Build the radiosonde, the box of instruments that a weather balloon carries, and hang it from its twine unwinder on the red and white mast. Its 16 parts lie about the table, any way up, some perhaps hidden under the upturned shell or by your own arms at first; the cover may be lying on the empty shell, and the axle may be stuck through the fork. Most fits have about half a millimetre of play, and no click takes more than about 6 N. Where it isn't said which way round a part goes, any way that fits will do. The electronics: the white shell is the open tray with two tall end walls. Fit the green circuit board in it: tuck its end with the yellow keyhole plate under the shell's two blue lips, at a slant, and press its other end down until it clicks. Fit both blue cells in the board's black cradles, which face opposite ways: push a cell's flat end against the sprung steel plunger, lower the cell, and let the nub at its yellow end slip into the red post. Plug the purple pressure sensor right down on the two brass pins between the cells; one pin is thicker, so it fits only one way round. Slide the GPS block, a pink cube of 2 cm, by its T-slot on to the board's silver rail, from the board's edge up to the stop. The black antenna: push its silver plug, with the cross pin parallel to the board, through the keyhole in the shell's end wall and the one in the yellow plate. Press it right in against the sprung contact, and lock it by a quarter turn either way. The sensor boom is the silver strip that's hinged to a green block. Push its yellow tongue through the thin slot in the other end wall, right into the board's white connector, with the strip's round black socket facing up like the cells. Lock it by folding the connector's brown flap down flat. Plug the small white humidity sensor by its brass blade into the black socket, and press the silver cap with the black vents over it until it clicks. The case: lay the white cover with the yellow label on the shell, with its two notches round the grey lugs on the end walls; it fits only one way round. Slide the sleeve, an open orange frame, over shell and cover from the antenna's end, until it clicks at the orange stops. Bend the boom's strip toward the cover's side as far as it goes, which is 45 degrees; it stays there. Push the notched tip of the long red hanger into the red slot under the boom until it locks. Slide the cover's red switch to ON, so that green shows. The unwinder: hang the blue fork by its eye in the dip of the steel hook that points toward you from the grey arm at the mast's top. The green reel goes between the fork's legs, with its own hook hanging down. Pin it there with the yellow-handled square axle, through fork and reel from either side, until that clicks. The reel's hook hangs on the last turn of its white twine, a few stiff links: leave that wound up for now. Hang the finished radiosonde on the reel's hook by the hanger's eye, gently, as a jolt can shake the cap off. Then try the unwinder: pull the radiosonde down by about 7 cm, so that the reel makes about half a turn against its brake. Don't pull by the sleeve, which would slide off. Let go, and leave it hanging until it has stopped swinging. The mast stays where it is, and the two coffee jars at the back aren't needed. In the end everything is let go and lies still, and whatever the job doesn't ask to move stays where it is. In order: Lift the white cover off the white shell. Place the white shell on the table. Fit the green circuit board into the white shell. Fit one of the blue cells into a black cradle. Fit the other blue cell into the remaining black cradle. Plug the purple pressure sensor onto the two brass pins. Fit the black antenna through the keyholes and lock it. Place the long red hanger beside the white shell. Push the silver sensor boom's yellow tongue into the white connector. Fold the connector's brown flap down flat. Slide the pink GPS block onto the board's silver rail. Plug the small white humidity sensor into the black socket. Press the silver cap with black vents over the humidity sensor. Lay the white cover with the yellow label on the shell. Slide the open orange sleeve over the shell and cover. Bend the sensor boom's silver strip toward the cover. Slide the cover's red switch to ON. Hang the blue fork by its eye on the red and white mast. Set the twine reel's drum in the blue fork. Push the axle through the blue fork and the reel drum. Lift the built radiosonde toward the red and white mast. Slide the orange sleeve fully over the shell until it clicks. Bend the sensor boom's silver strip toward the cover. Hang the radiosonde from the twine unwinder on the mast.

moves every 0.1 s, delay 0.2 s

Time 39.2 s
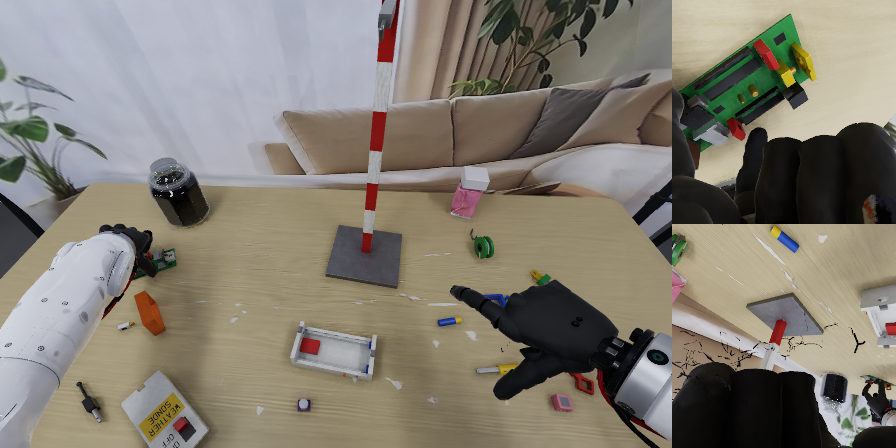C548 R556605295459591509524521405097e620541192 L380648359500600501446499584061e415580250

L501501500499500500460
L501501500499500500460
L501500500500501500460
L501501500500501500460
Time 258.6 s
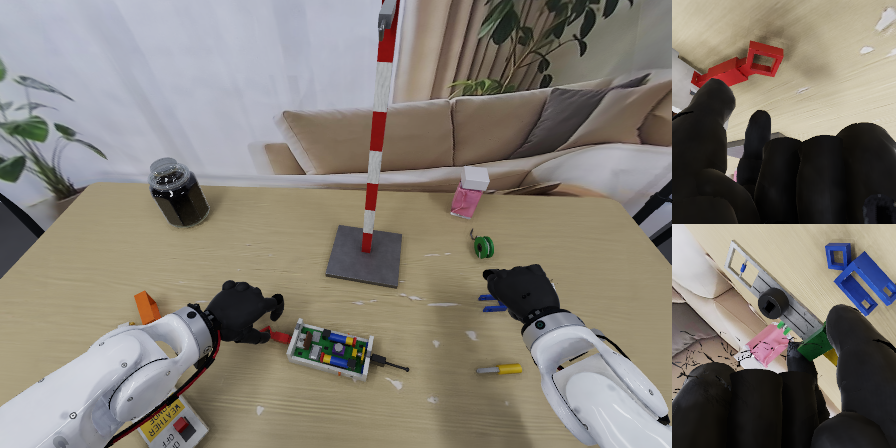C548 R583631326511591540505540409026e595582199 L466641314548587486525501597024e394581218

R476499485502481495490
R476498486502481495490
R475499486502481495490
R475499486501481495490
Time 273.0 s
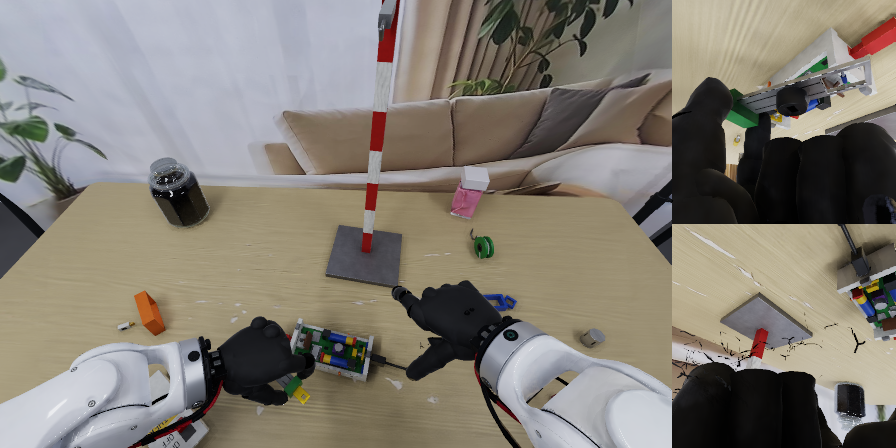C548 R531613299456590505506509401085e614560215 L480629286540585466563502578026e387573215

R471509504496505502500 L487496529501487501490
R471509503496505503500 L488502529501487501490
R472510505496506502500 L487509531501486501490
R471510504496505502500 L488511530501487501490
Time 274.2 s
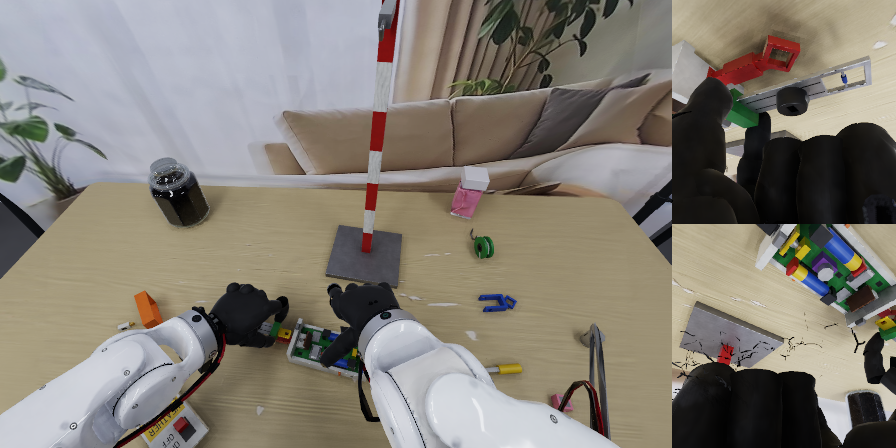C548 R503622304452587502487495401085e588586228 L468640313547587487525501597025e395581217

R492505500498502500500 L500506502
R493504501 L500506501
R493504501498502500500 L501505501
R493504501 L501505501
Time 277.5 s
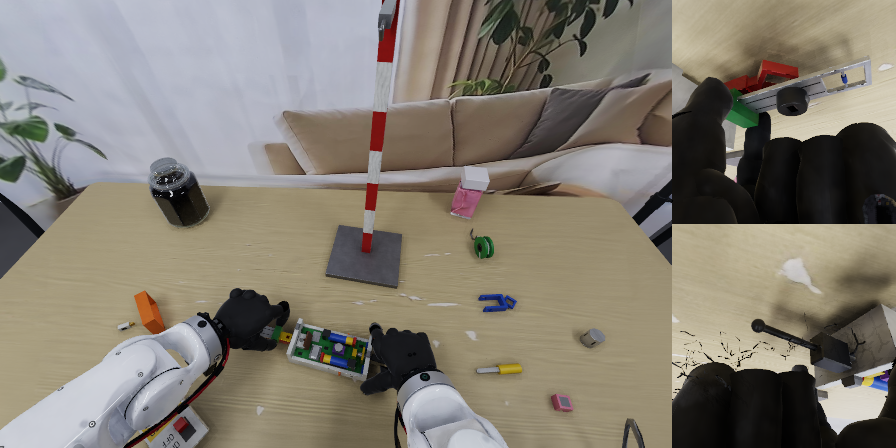C548 R520648299452587513473499404076e589588206 L468646313547587487524501597025e397583217

R493496501
R495497501500500501460
R497498501500500501460
R499499501500500500460
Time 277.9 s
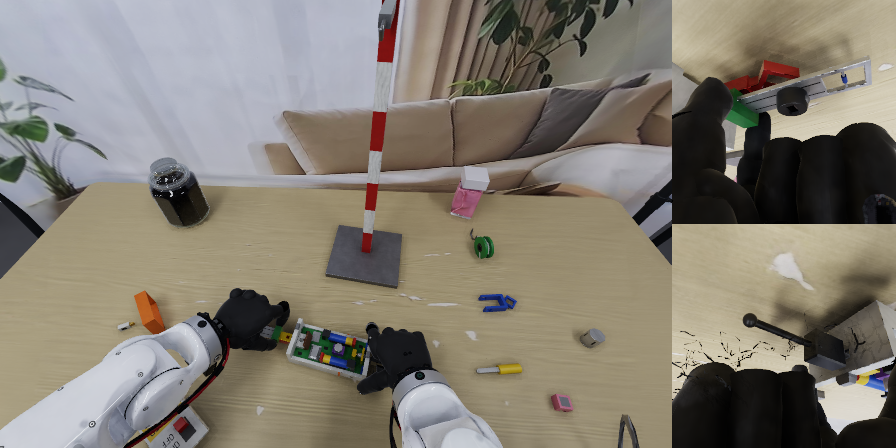C548 R519648299452587513473499404073e588588207 L468646313547587487524501597025e397583217

R499499501500500500460
R499499500500500500460
hold
hold
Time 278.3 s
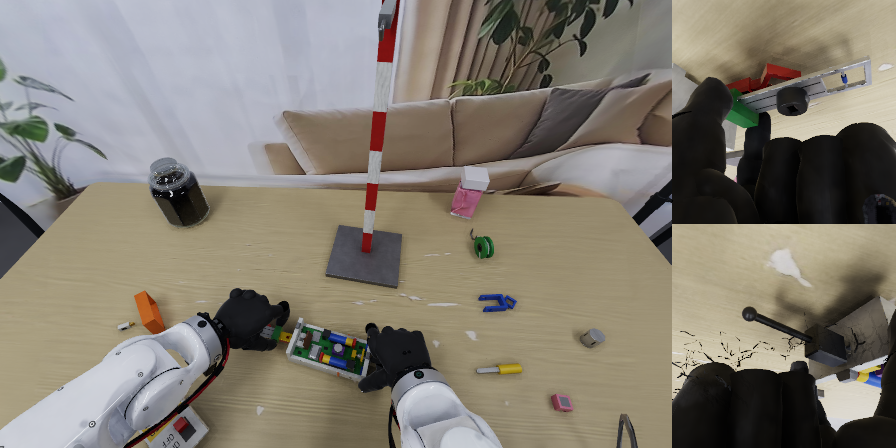C548 R518647299452587513473499404070e588588207 L468646313547587487524501597025e397583217

hold
hold
L502501502500501501490
L503502503501503501490
L502501502
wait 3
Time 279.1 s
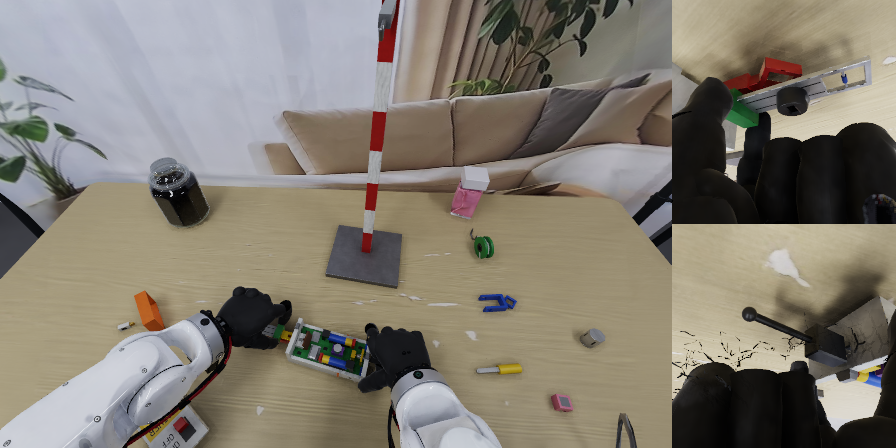C548 R518647299452587512473499404070e588588207 L469646314547587486527501596025e397583219

L499501500499500501490
L499501499
hold
hold
hold
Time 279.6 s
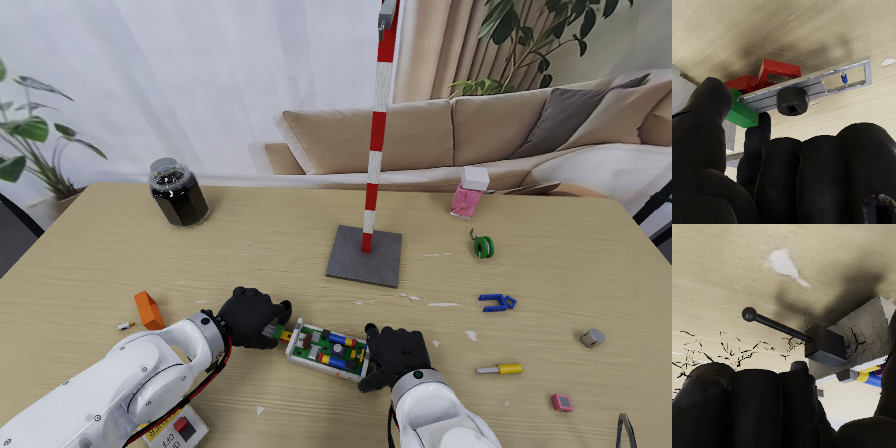C548 R518647299452587512473499404070e588588207 L469646314546588486527502596025e397583219

hold
L500501498499501499490
L501501498
L501501499
L502501499
L504501499
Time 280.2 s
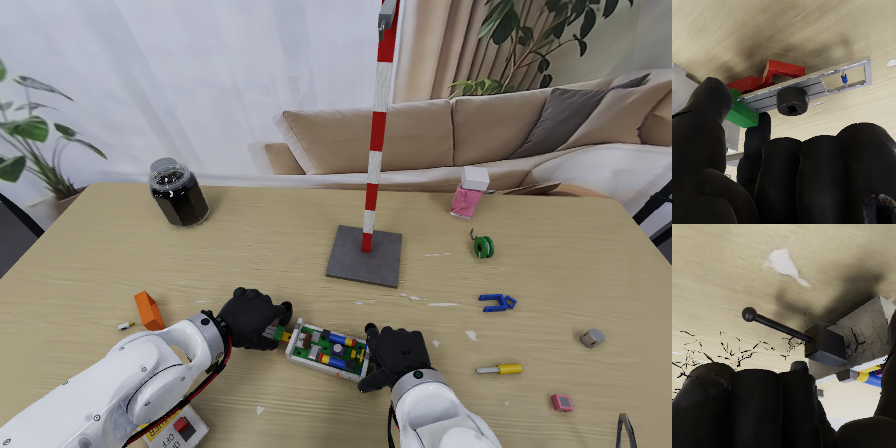C548 R518647299452587512473499404070e588588207 L469646313547587485527502596025e397583219

L506500499
L507500498
L508500497
L509500496
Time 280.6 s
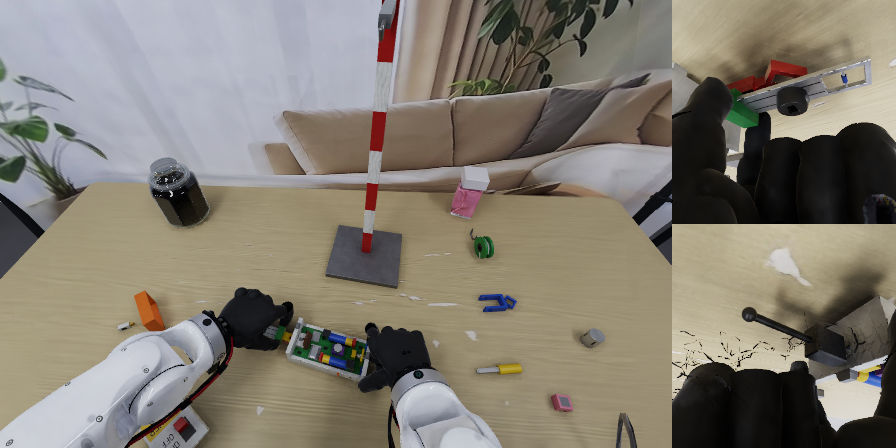C548 R518647299452587513473499404070e588588207 L470646314546587485527502596025e398583219

L511500495
L510500495
L504501497
hold
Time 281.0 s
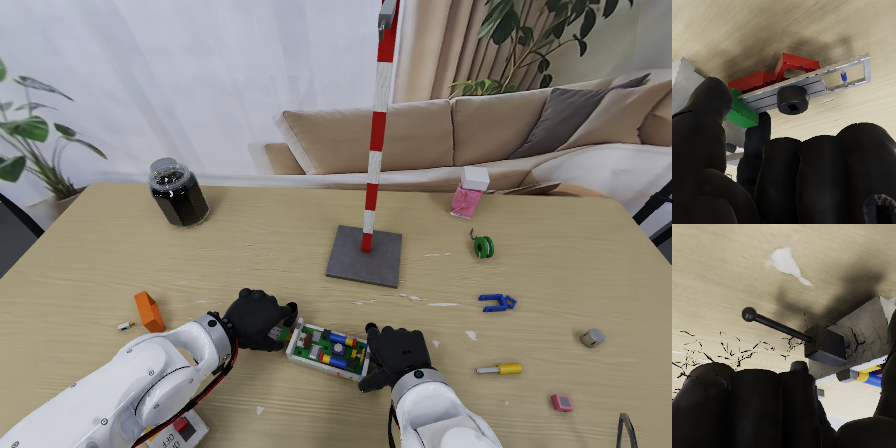C548 R519647299452587513473499404070e588588207 L472646313546587485527502596025e399584219

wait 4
L500500499499500500517
L498500500499500500517
L490501502500501499513
L484502504
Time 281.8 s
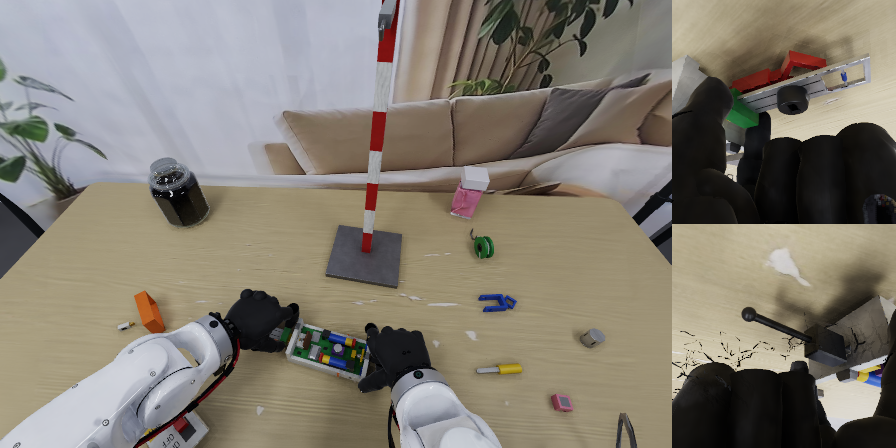C548 R518647299452587513473499404070e588588207 L472646312546587485527502596028e399584219

L482502506
L485501506501500500500
L488500506
L488499506501500499500
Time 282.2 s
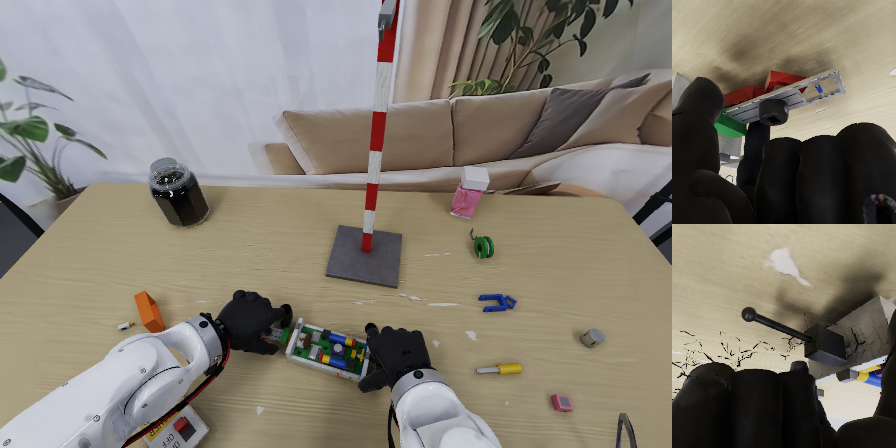C548 R518647299452587513473499404070e588588207 L468648313547587484529502596032e397583219

L489498506
L489499506
L490499506
L492499505501500500500
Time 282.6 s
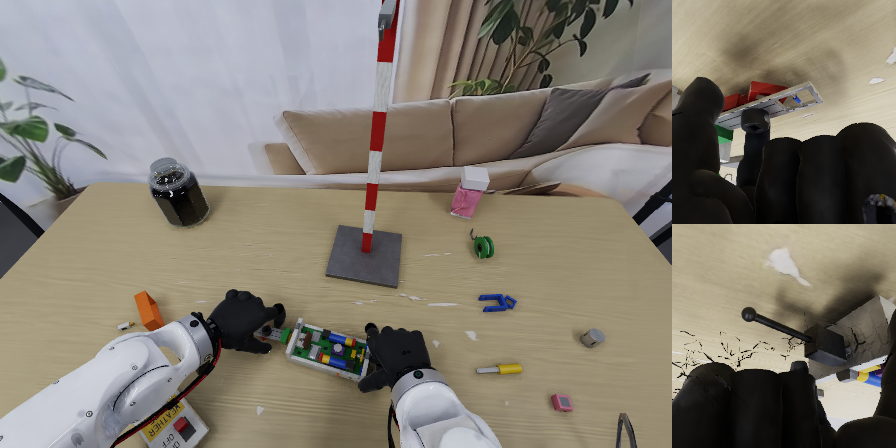C548 R518647299452587513473499404070e588588207 L465648313548586484530501595032e396582219

L494498504
L496498504
L497497504
L497497504
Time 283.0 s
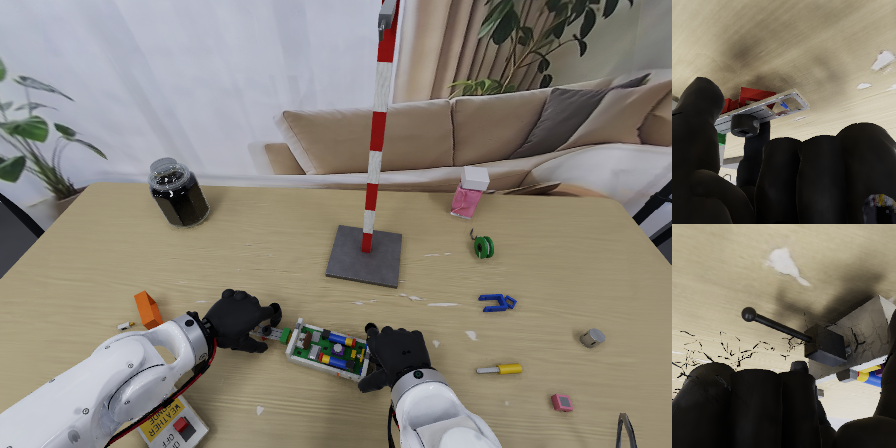C548 R518647299452587513473499404070e588588207 L463649314548586484530501595032e396581219

L498497504
L499498502
hold
hold
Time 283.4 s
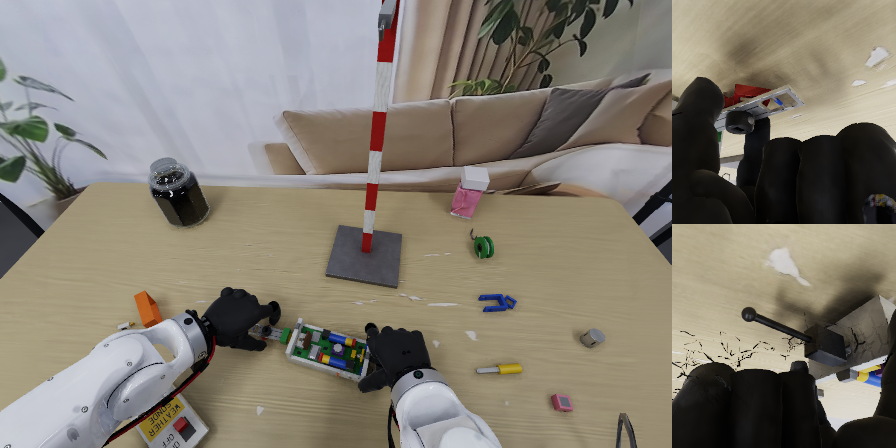C548 R518647299452587513473499404070e588588207 L463648315548586484530501595032e395581219

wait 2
L494500501500499499500
L490501502500497499500
L489502502500497500500
L492502501
L492502501500498500500
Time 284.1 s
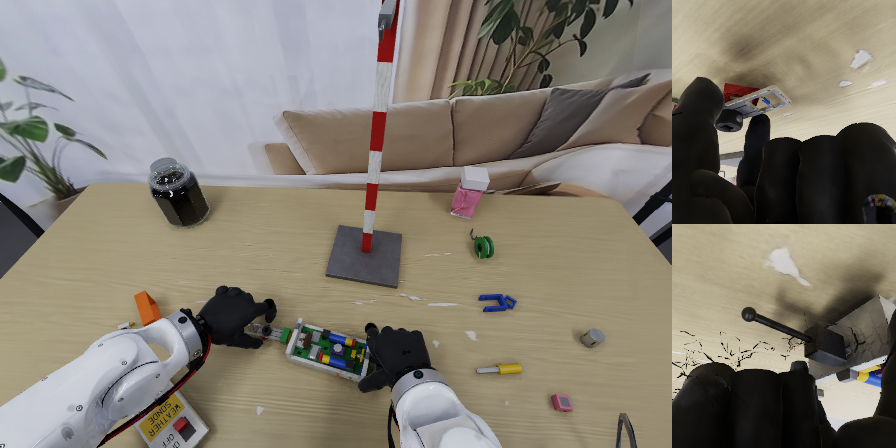C548 R518647299452587513473499404070e588588207 L460648316549586486528500596032e395581219

L492502501500497500500
L492502500500497500500
L494501500
L499501500500499500488
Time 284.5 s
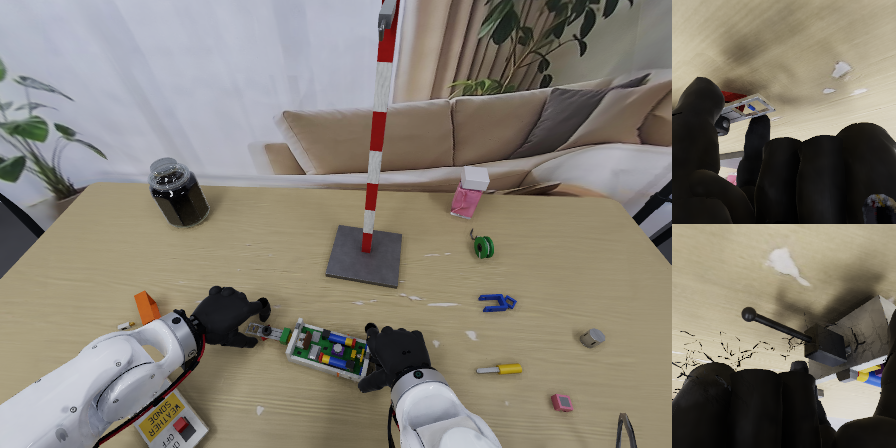C548 R518647299452587513473499404070e588588207 L457648316550586488525500597032e394580218

L502501499500499500488
L502501499499499500495
L502501499
hold
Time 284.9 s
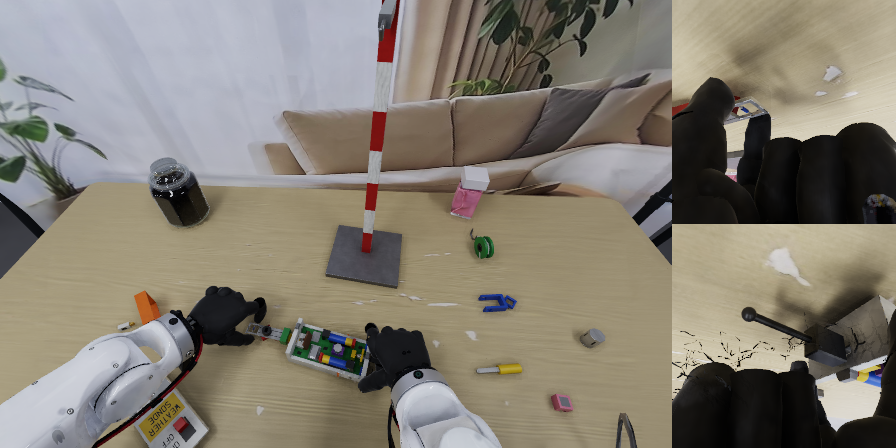C548 R518647299452587513473499404070e588588207 L456648316550586488523500597024e394580218

hold
hold
L501500500500500499477
L501500500500500500477
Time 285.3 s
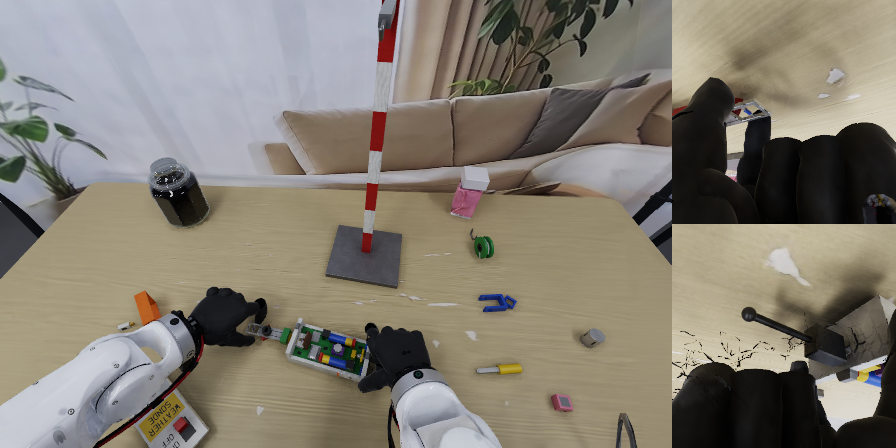C548 R518647299452587513473499404070e588588207 L457648316550586488523500597024e394580217

L500500500500500500486
L500500500500500500486
L500500500500500500486
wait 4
L501498501500503502490
L501496503500506504490
L503496502500505503490
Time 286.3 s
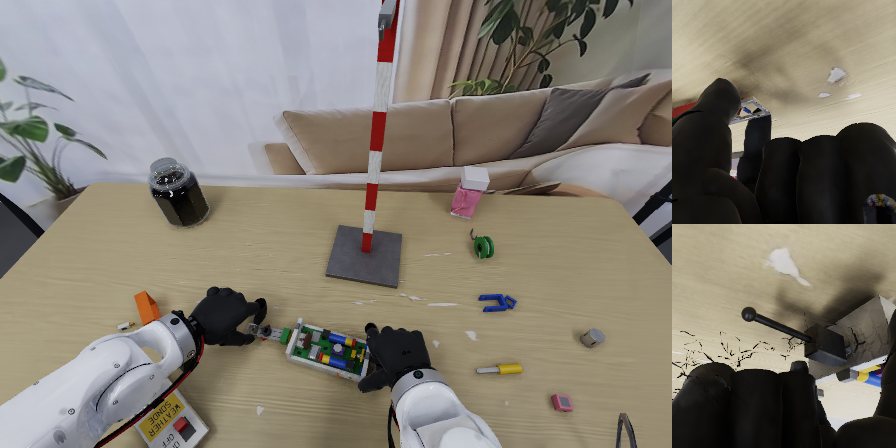C548 R518647299452587513473499404070e588588207 L457648316550586488523500597019e394580218

L505498500500503501490
L507500498
L509500497
L506500497
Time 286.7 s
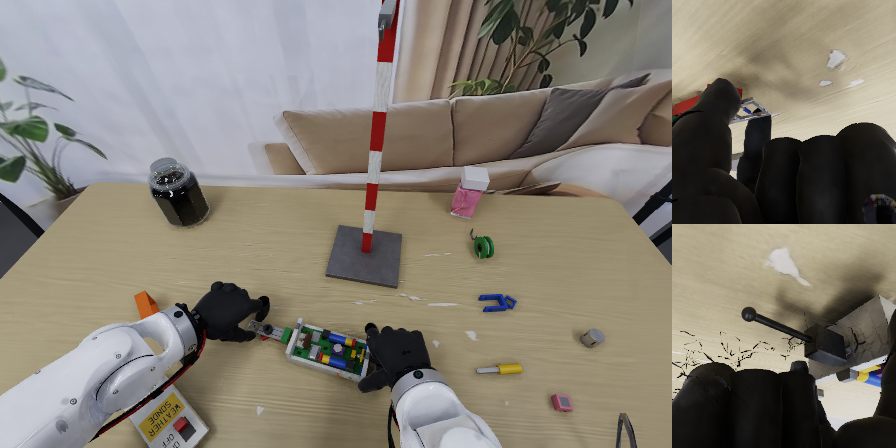C548 R518647299452587513473499404070e588588207 L458647317546587485528501596019e394580220

L506500498
L507500497
L507500497
L506500497
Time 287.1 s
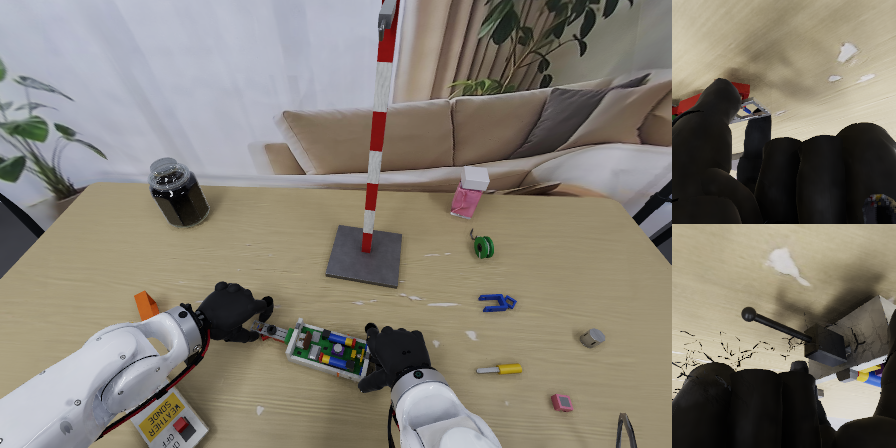C548 R518647299452587513473499404070e588588207 L460647317546588486528501596019e395580220

L505500497
L505500496
L505500496
L505500497
L505500497
L505500497
L505500497
L502500499500501500514
L499500500500501500510
L496499501500501500520
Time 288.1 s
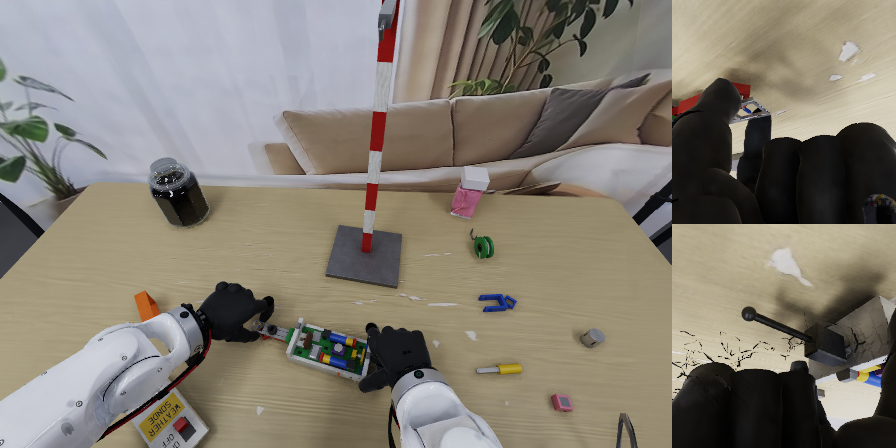C548 R519647299452587513473499404070e588588207 L460647317546588486528501596019e395581220

L491499503500500500513
L487484504
L485470505500499500496
L507463497498498501495
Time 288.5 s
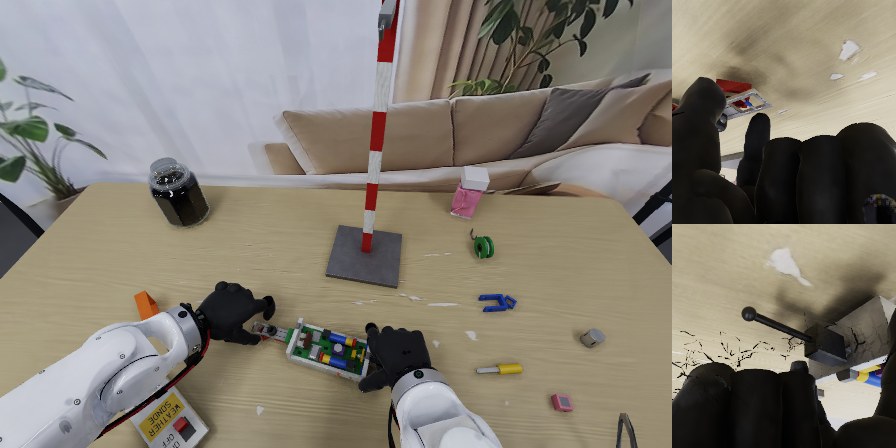C548 R518647299452587513473499404070e588588207 L459645317546587485529501596032e394580220

L528465486496497502500
L538474482497498501500
L535485484497498501500
L533492484496498501500
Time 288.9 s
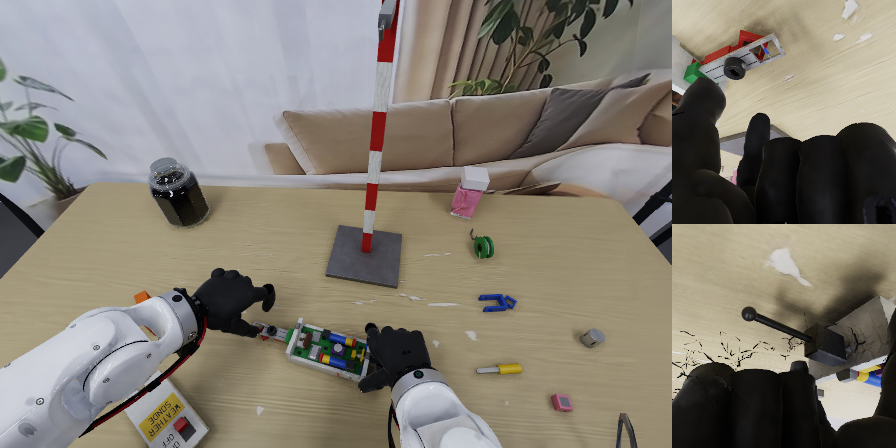C548 R518647299452587513473499404070e588588207 L464633315545588483526505597031e391578219

L521494490
L520500491498499501500
L522506490497498502500
L526506488497498501500
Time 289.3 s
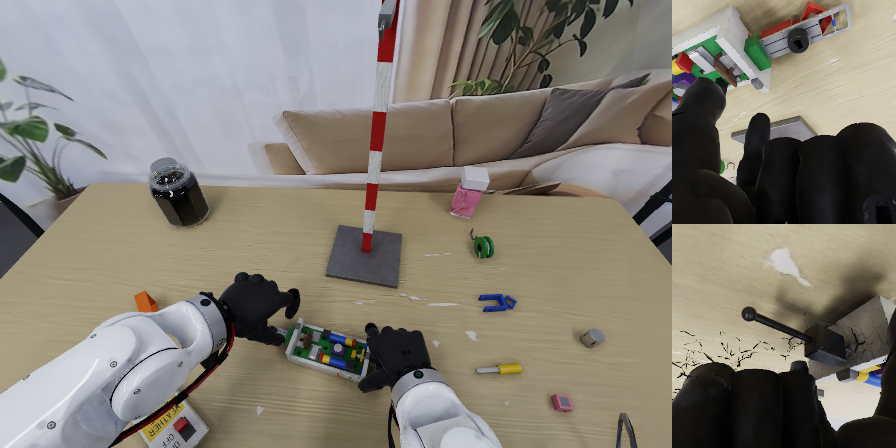C548 R518647299452587513473499404070e588588207 L475629309545587481523510597031e395581219

L520505491
L514503494499499501500
L507507496
L503509499
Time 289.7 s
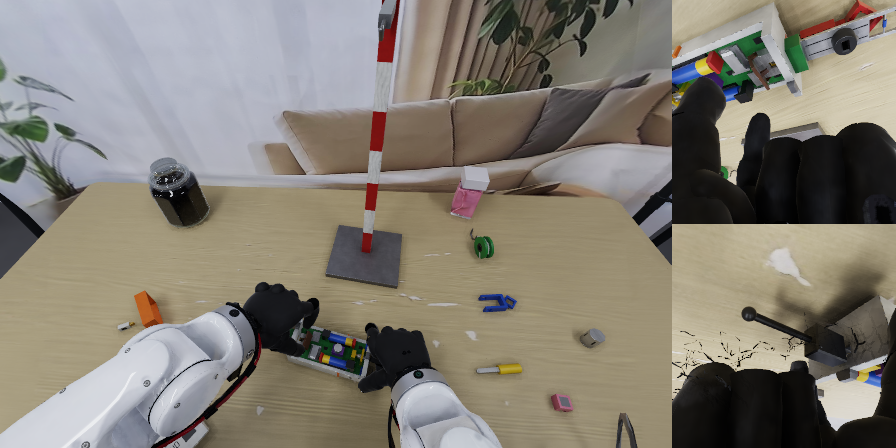C548 R518647299452587513473499404070e588588207 L484632305544588479520513597031e400584219

L501511499
L501510499
L500509499499499500500
L500509499
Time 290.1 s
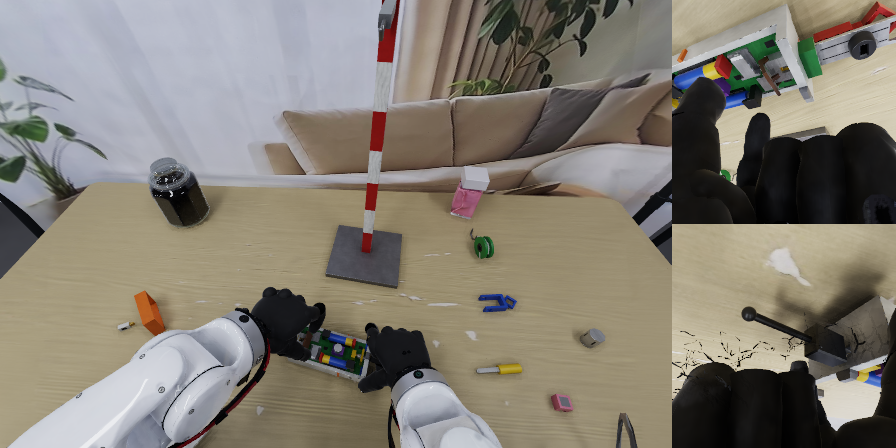C548 R518647299452587513473499404070e588588207 L486634304543588479520513597031e401586219

L500510499
L500508499
L499505499
L499503500
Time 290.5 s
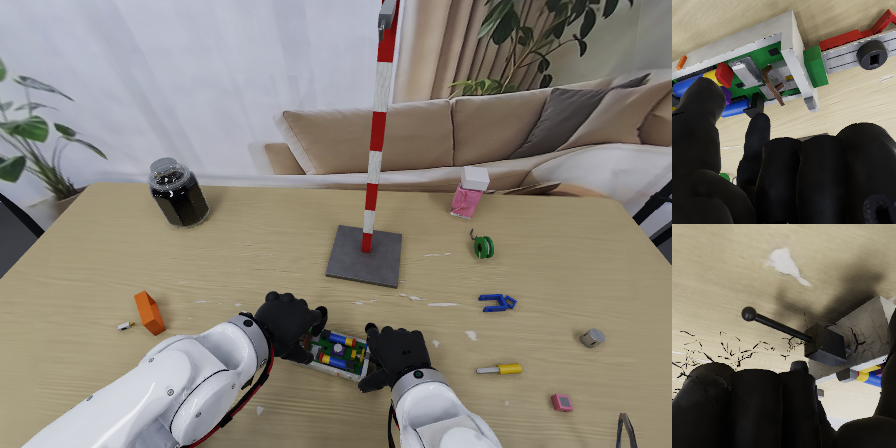C548 R518647299452587513473499404070e588588207 L486637304544587479520514597031e402586219

L498502500
L498502500
L498501500
L498501500
L498501500
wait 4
L499504500499500501500
L499507500499499501500
L499507501
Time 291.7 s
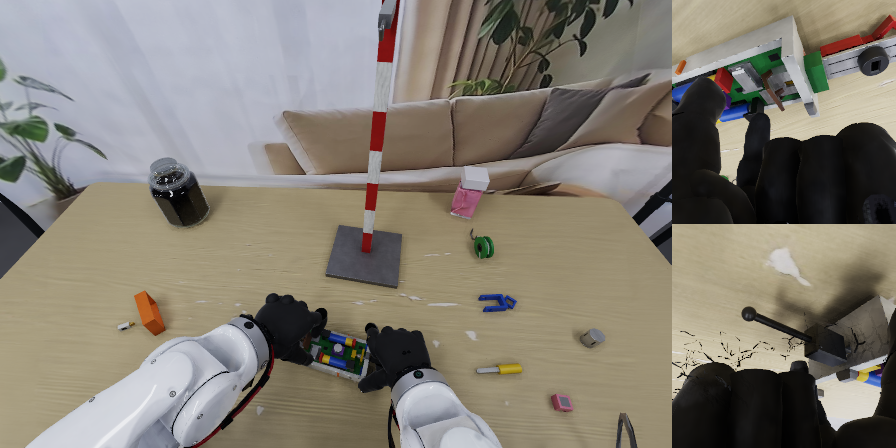C548 R518647299452587513473499404070e588588207 L486638304543587478520514597031e402586219

L499506501499499500500
L496505500
L495503501
L493501502
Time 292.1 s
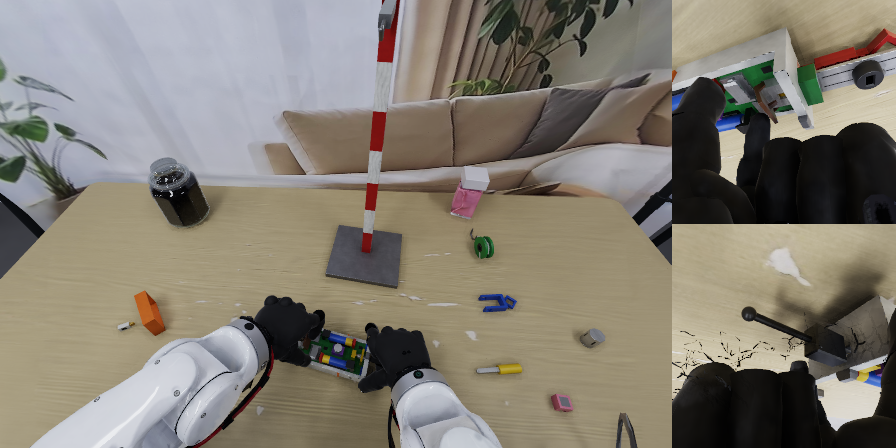C548 R518647299452587513473499404070e588588207 L485641304543588478518515597031e403587219

L492500503
L492500502
L492501502
L495501501
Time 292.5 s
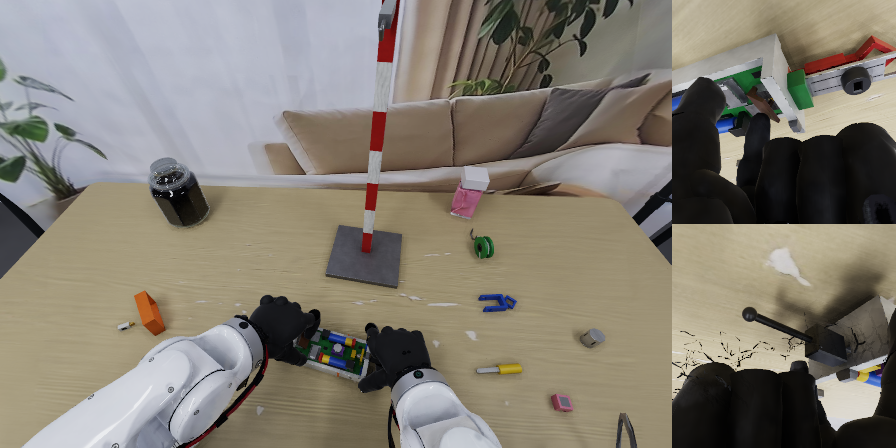C548 R518647299452587513473499404070e588588207 L483641305543588478518516597031e402586219

L496503501
L495504501
L496506501
L498507500
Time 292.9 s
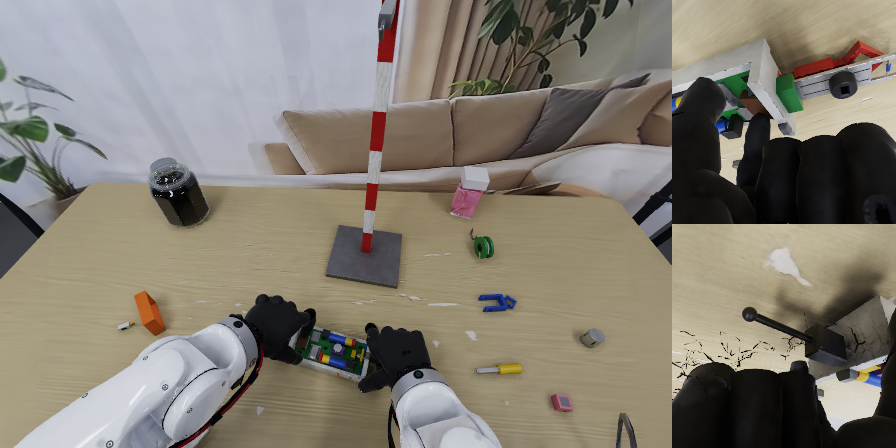C548 R518647299452587513473499404069e588588207 L481641306543588478518516597031e401585218

L499506500
L498505499
L498505499
L498504499
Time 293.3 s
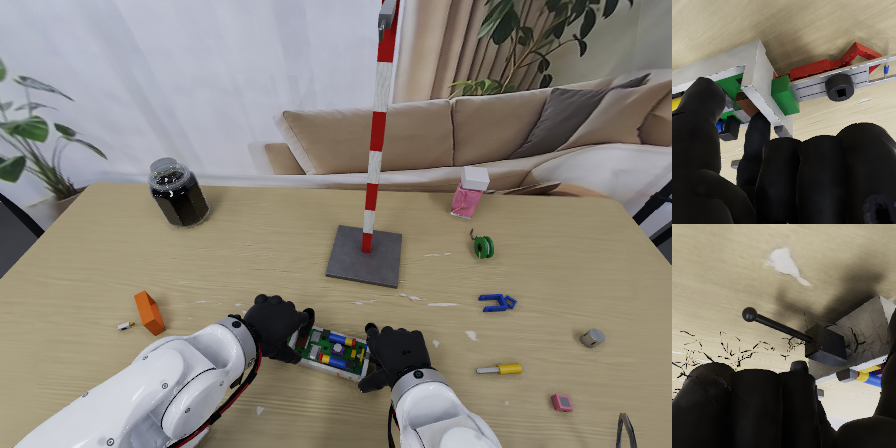C548 R518647299452587513473499404069e588588207 L480642306544587479518515597030e401585218

L498504499
L498505499
L498505499
L498504499
R500501500500500500523 L498504498
R501501500500500500523 L498505498
R503502500500500500519 L498505499
R506504499 L498504499
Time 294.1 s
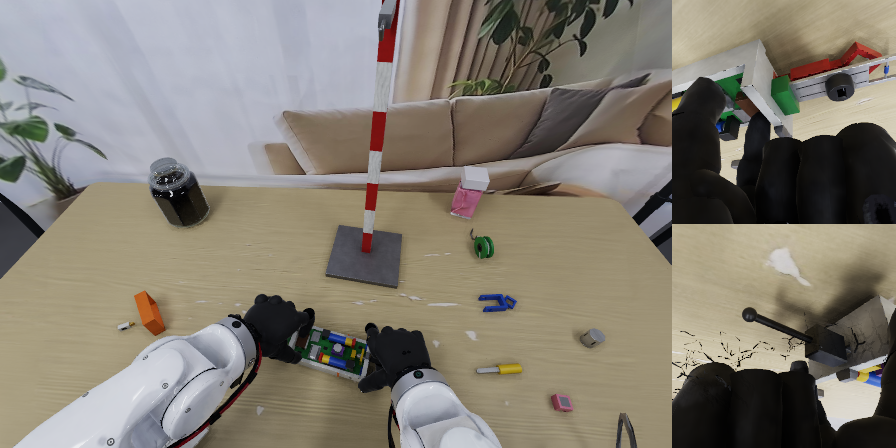C548 R518647299452587513473499404077e588588207 L480642306544587479518515597030e401585218

R510497498 L498504498
R511490497 L498504498
R512479498 L498504499
R513474497 L498504499
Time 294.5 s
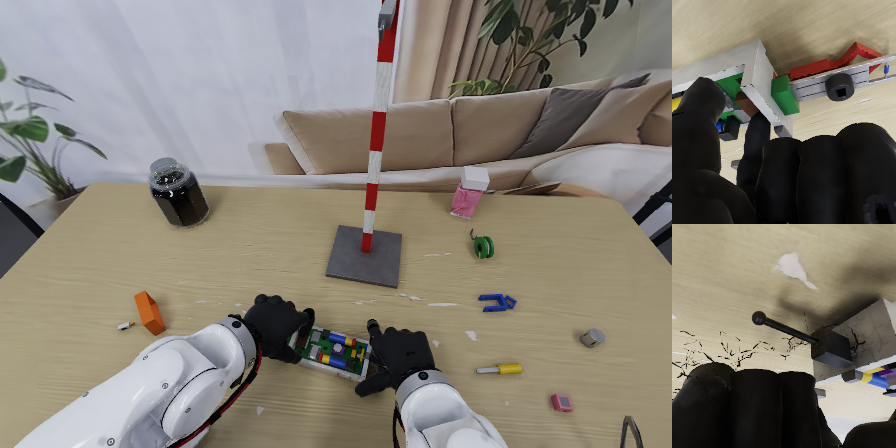C548 R520646299452587513474499404086e589587207 L480642306544587479518515597030e401585218

R508482499 L498504498
R503494500 L498504498
L498504499
R501501499 L498504499
